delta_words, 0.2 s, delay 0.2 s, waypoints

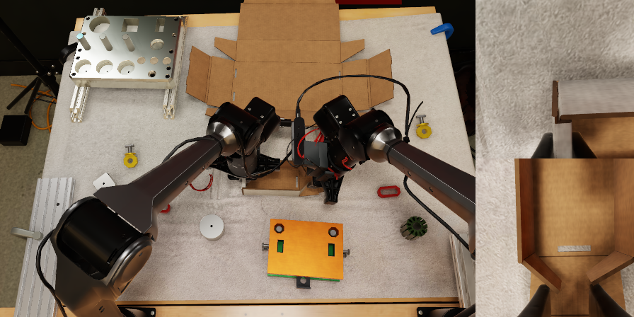R 104 811 278, -32 95 0, 4 2 100, 23. L -39 818 288, 0 100 -1, 100 0 -5, 8. Camera 853, -6 93 37, 100 7 0

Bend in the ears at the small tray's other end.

R left 5 up 4 away 4 tipaway 0 open 40 L right 0 tipaway 0 close 8
